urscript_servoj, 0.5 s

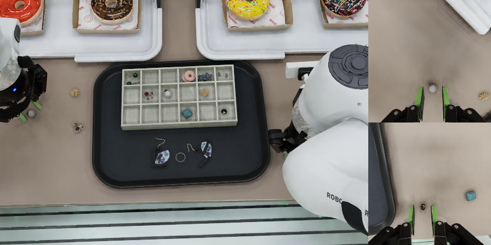R joints 17 -29 23 -167 16 139 27, 262 -212 28, -1 0 -100, -2 -100 0, 29. L joints -5 -20 -11 -158 -6 140 -53, 362 309 28, 0 0 -100, 68 -73 0, 29. Camera -3 3 866, 37 0 -93, -2 -100 -1
servoj([0.3048, -0.5133, 0.3980, -2.9075, 0.2775, 2.4232, 0.4722]) # right
rq_move(166) # right
servoj([-0.0895, -0.3518, -0.2003, -2.7662, -0.1086, 2.4409, -0.9288]) # left
rq_move(165) # left

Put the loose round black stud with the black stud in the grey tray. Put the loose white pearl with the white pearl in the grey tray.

servoj([0.2988, -0.4612, 0.4103, -2.9171, 0.2789, 2.4838, 0.4754]) # right
rq_move(164) # right
servoj([-0.0843, -0.3151, -0.2063, -2.7815, -0.1076, 2.4950, -0.9422]) # left
rq_move(163) # left
